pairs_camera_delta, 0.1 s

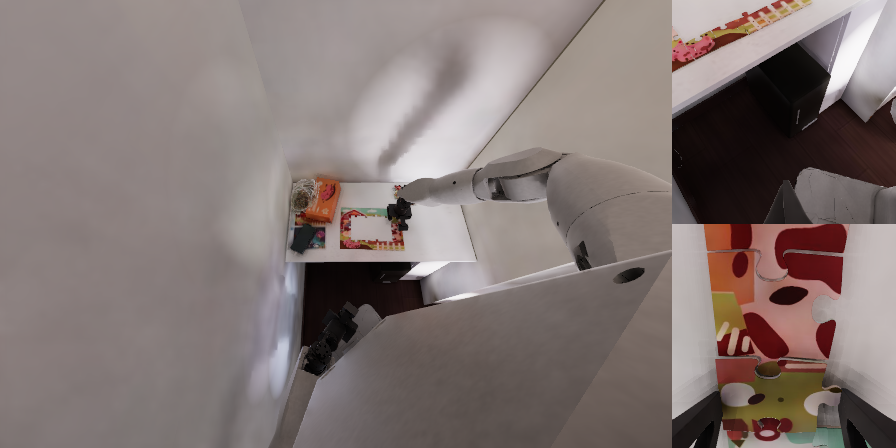R 302 -27 1087, 2 44 90, -100 1 2, 61. L 49 295 747, 47 -29 83, 79 55 -26, 0. Base. Head -38 65. Camera 983, 0 -43 -90

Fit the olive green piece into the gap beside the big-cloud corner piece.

R: rotation rx=+0.1 ry=+0.1 rz=+0.0 grip=-3 | L: position x=+0 y=+0 z=+0 rotation rx=+0.1 ry=+0.0 rz=+0.0 | base forward=+0 left=+0 turn_left=+0.0 | head pan=+0.0 tilt=-0.1
